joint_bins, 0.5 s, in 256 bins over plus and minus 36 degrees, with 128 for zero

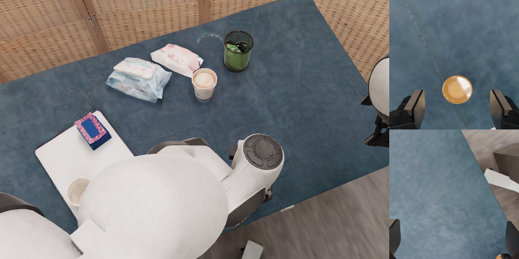R joints -15 -41 -8 -154 -6 112 50, 300 -384 306, 0 0 -100, -91 41 0, 85. L joints -34 15 -19 -143 12 157 -83, 274 -133 50, 0 0 -100, -41 -91 0, 52. Camera 112 33 871, 42 -12 -90, -27 -96 0

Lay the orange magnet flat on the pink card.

128 128 128 128 128 128 128 255 128 128 128 128 128 128 128 157
